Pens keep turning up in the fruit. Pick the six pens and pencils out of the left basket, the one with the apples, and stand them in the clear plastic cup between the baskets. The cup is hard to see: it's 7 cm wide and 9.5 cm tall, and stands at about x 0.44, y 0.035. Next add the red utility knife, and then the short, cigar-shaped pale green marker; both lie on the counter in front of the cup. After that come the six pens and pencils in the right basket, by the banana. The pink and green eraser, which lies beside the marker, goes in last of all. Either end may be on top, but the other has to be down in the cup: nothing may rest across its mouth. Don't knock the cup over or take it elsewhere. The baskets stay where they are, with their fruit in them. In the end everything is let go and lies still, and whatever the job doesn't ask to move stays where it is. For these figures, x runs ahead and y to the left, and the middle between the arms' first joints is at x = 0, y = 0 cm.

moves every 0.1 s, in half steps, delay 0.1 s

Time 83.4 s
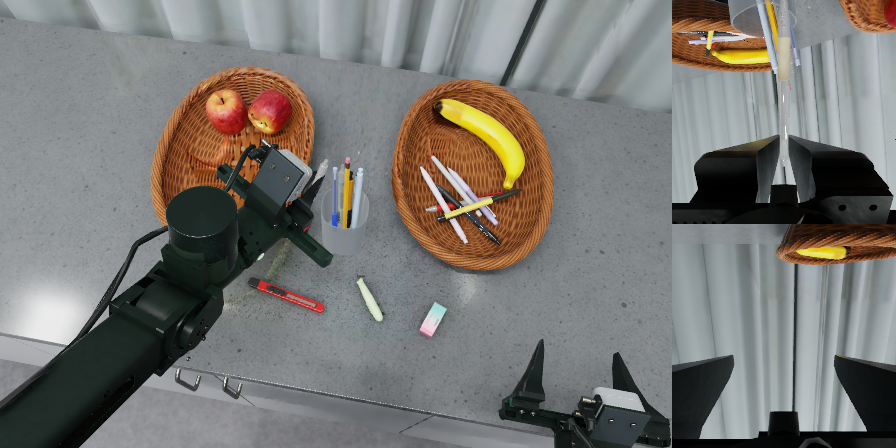C565 R570650281517506598402500517084 L497636332559525577422491562008

L523464520516466463493
L531486535513472471493
L536504547512478476493
L520502536509484486493
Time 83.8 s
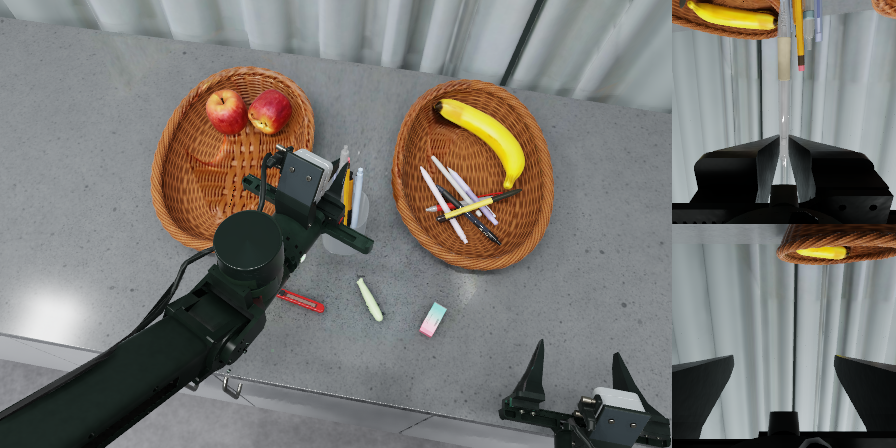C565 R570650281517506598402500517084 L504635336549511586413502550008

L507512519507490492493
L500530513506492494493
L500556508506494495493
L495564503505494497493
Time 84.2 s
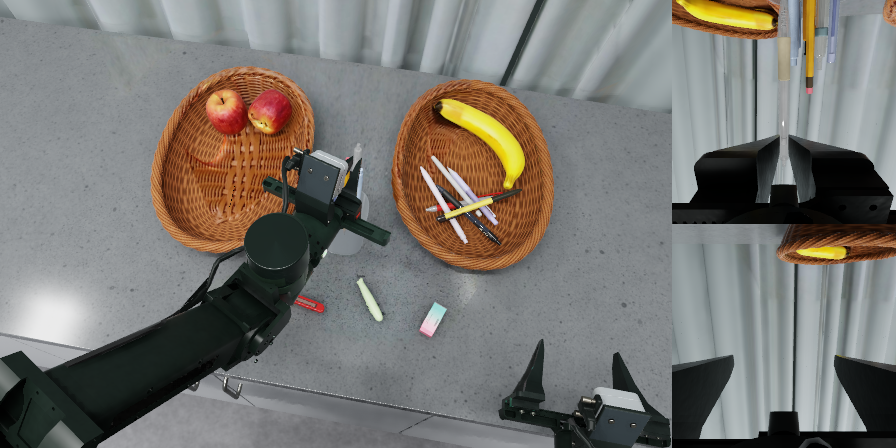C565 R570650281517506598402500517084 L508642339547508588412505547008

L491532501506494495493
L491524503506494495493
L492526504506496495493
L493538502
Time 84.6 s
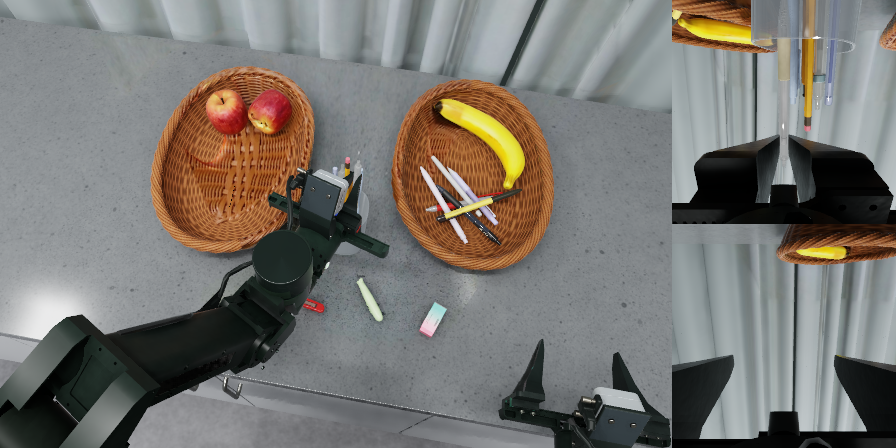C565 R570650281517506598402500517084 L508651339547507588412505546008

L491520501503496499493
L491512501505494497493
L491514501505494497493
L491518501
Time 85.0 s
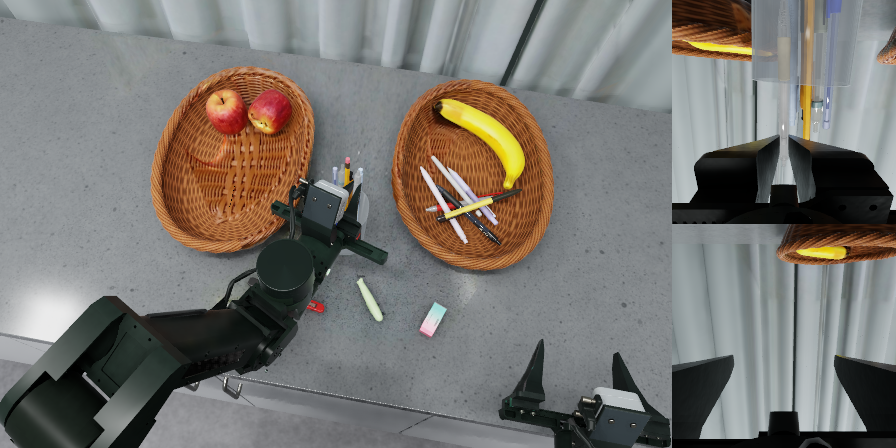C565 R570650281517506598402500517084 L508656340547507588412505546008

L491512501
L491510501
L491512501
L489512501
